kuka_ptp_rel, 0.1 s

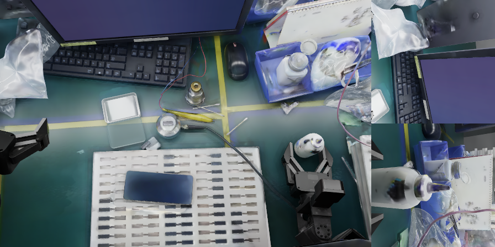R joints 31 -28 28 -91 -19 -31 -37, 275 -258 18, 95 -16 -28, -17 -99 0, 71. L joints 25 19 31 -152 15 70 -30, 357 334 238, 79 -20 -58, -26 -97 -2, 107. Camera 158 47 848, 24 -2 -97, -9 -100 0

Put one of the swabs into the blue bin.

R: PTP_REL {A1 0.20, A2 -0.04, A3 0.01, A4 -0.11, A5 0.06, A6 -0.04, A7 -0.05}
R: GRIP(72.1)
